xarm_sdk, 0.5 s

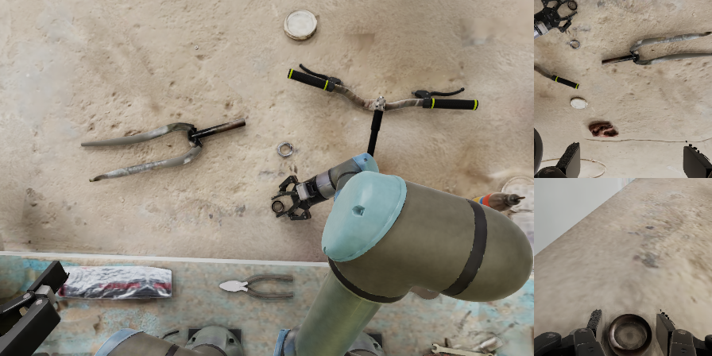R 396 17 18, -28 76 -59, 94 34 0, 50. L 268 273 691, 65 -5 -76, -1 100 -6, 88. Camera 304 -3 1027, 18 6 -98, 1 -100 -5
right.set_servo_cartesian([395.6, 17.4, 18.0, -180.0, -53.8, 109.9])
right.set_gripper_position(484)
left.set_servo_cartesian([267.7, 273.2, 691.0, -175.1, 40.6, -176.5])
left.set_gripper_position(850)

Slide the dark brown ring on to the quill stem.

right.set_servo_cartesian([395.5, 18.2, 14.7, -180.2, -54.2, 110.1])
right.set_gripper_position(82)
left.set_servo_cartesian([267.8, 273.2, 691.2, -175.1, 40.6, -176.5])
